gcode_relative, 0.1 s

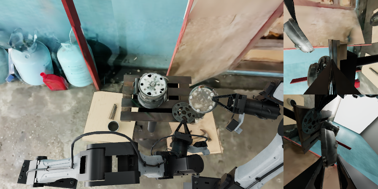R 300 -272 114, 23 95 -20, -36 27 89, 30. L 228 -174 15, 97 -18 -18, -17 6 -98, 2. Camera 7 -26 760, 41 4 -91, 9 -100 0

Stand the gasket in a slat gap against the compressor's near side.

T1 G91 G1 X0.0 Y0.0 Z0.0 A0.0 B0.0 C0.0 S0.0
T2 G91 G1 X-2.8 Y1.5 Z0.1 A0.4 B0.1 C-0.5 S0.0
